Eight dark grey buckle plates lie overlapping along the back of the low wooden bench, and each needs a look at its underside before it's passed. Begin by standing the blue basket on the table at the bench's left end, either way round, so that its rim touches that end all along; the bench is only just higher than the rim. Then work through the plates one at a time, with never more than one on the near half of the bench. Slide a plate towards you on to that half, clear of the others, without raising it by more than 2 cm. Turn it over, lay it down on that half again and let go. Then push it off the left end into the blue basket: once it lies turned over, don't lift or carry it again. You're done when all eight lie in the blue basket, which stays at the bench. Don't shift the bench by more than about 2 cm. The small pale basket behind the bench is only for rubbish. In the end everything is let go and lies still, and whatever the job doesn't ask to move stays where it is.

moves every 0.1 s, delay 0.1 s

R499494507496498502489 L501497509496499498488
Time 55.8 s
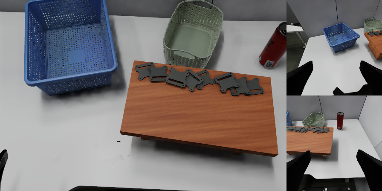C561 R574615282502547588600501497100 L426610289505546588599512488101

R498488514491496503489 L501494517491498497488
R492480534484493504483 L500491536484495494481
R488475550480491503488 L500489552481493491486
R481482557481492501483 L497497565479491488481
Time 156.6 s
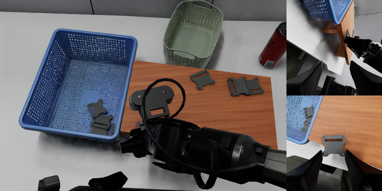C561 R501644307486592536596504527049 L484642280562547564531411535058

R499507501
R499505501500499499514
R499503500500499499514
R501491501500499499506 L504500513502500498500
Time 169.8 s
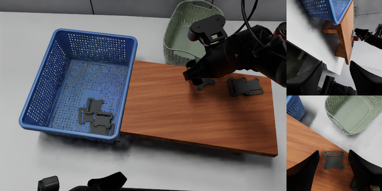C561 R531643349481591538590500544064 L484642280562545564530411534057

R500516498
R500517498
R500514498500500500495
R500511499499500500495
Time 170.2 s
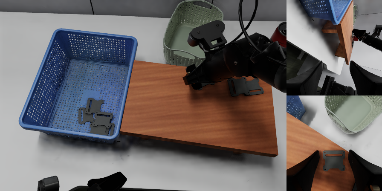C561 R531646349481590539590500545063 L484642280562545564530411534057

R500509499499500500494
R500508499499500500494
R500508499499500499494
R500508499499500499494
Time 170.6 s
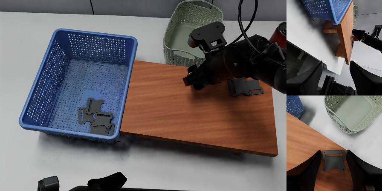C561 R531646349480590539590501544053 L484642280562545564530411534057

R501507499499500499494
R501507499499500499494
R501507499499500499494
R501507498499500499495
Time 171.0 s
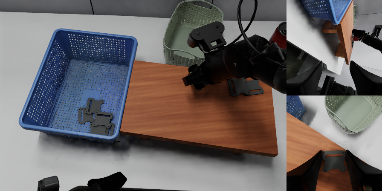C561 R530646349480590539590501545050 L484642280562545564530411534057

R501507498499500499507
R501507498
R501507498
R501507498
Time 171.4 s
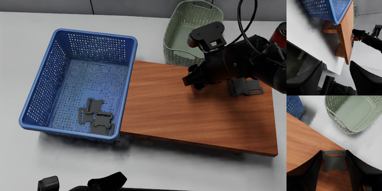C561 R530646349480590539590501544049 L484642280562545564530411534057

R501506498
R501506498
R501507498
R501507498
R501506498
R499498497499500499505
R497490495
R486491483499502499500
R474491472499503499500
R462492460500506500500
